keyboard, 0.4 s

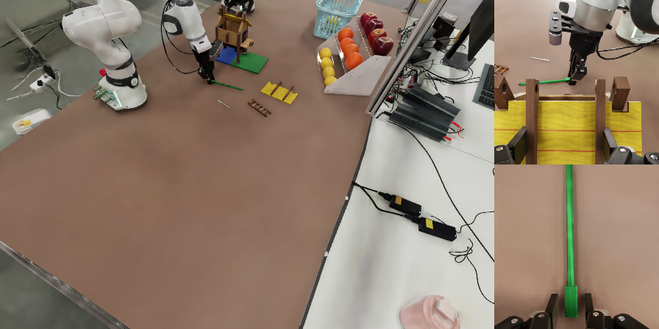R -126 846 1103, 25 96 -8, -30 -1 -96, 28. L -23 660 1366, -31 60 -74, -92 1 40, 74. Camera 862, 5 82 58, 100 -6 0

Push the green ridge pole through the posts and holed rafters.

L> x13
